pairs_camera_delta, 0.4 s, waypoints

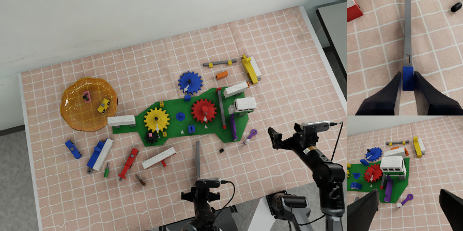R 374 47 942, -22 -49 84, 97 -14 18, 90. L 101 282 1108, 1 -27 96, 100 0 -1, 17. Camera 1180, 0 -26 -97

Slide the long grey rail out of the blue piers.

R: rotation rx=-0.1 ry=-0.1 rz=+0.0 grip=-1 | L: position x=+3 y=+1 z=+4 rotation rx=-0.2 ry=+0.1 rz=+0.8 grip=-17
